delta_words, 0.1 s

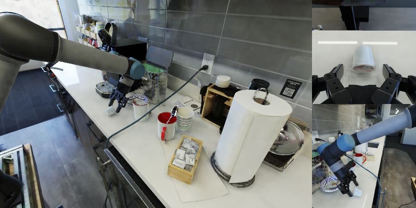R -232 511 753, -43 82 -38, -66 0 75, 75. Camera 545, 1 54 84, 100 -2 0

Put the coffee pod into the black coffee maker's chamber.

R left 2 down 4 near 1 tipaway 0
